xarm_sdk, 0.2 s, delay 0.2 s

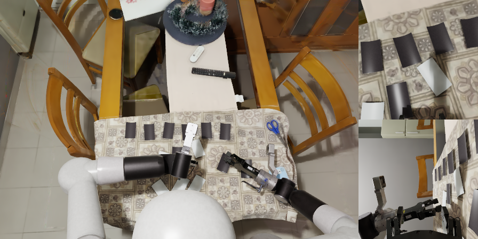R 373 -203 117, 54 84 0, 0 0 -100, 68. L 374 -28 65, 32 -10 -94, -25 -97 2, 63. Camera 75 1 1243, 38 0 -92, 0 -100 0
right.set_servo_cartesian([373.3, -202.5, 116.6, -89.8, -0.1, -32.4])
right.set_gripper_position(837)
left.set_servo_cartesian([373.9, -28.1, 64.7, 179.1, -19.3, -14.0])
left.set_gripper_position(774)

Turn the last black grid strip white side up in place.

right.set_servo_cartesian([373.5, -202.5, 116.9, -89.8, -0.1, -32.4])
right.set_gripper_position(847)
left.set_servo_cartesian([409.9, -4.2, 66.0, 179.6, -17.2, -8.2])
left.set_gripper_position(780)
